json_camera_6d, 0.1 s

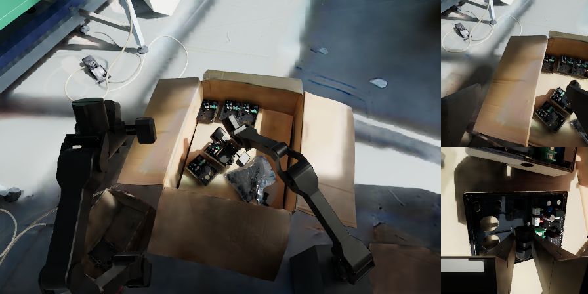R 16 18 1139, -37 25 90, -71 -70 -10, 12. L -254 -62 703, -1 -39 92, 100 -5 -2, 86. Camera 1061, -2 -48 -88
{"right": {"position": [0.016, 0.018, 1.139], "rotation": [-0.603, 0.670, -0.432, -0.709, -0.699, -0.096], "gripper": 0.012}, "left": {"position": [-0.254, -0.062, 0.703], "rotation": [-0.053, -0.920, -0.388, 0.999, -0.051, -0.016], "gripper": 0.086}}

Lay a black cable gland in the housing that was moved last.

{"right": {"position": [0.013, 0.025, 1.155], "rotation": [-0.604, 0.670, -0.431, -0.708, -0.700, -0.096], "gripper": 0.000}, "left": {"position": [-0.254, -0.062, 0.703], "rotation": [-0.053, -0.920, -0.388, 0.999, -0.051, -0.015], "gripper": 0.086}}
